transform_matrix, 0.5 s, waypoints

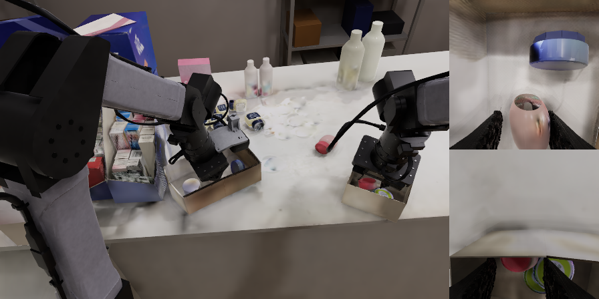R 364 -180 40, 29 3 -96, -35 -93 -13, 43. L 364 156 31, 29 -8 -95, -76 -62 -18, 40. Camera -89 0 549, 70 19 -69, 17 -98 -9
right matrix: 0.891 -0.350 0.289 0.364 -0.373 -0.927 0.027 -0.180 0.258 -0.132 -0.957 0.040; gripper: 0.043
left matrix: 0.581 -0.761 0.289 0.364 -0.778 -0.623 -0.076 0.156 0.237 -0.181 -0.954 0.031; gripper: 0.040

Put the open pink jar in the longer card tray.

right matrix: 0.877 -0.369 0.306 0.372 -0.388 -0.922 0.001 -0.174 0.282 -0.120 -0.952 0.126; gripper: 0.042
left matrix: 0.578 -0.762 0.291 0.365 -0.781 -0.620 -0.071 0.156 0.235 -0.186 -0.954 0.074; gripper: 0.039
